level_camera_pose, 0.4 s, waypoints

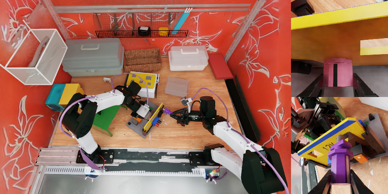R 133 725 317, -91 35 23, 41 65 64, 21. L 2 777 327, 68 68 -28, -55 21 -81, 33. Camera 845, -2 86 51, 100 2 0
R533681329409535523541565564021 L500694332568568472445521419033

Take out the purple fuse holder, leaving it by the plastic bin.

R553683340419550532550530581000 L500694332568568472445521419000
